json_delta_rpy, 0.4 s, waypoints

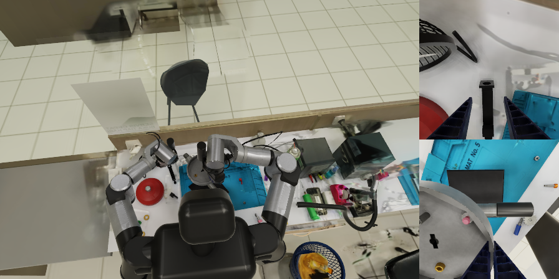R 314 -67 256, 1 0 -100, -84 -54 -1, 6. L 515 170 64, 25 7 -97, 27 -96 0, 44. Camera -83 -35 1323, 50 -3 -86, -11 -99 -2

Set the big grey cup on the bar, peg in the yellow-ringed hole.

{"right": {"position": {"x": 1.8, "y": -1.5, "z": -8.7}, "rotation": {"roll": -0.1, "pitch": -0.2, "yaw": -0.3}, "grip": 0.00}, "left": {"position": {"x": 0.1, "y": 0.0, "z": 0.1}}}
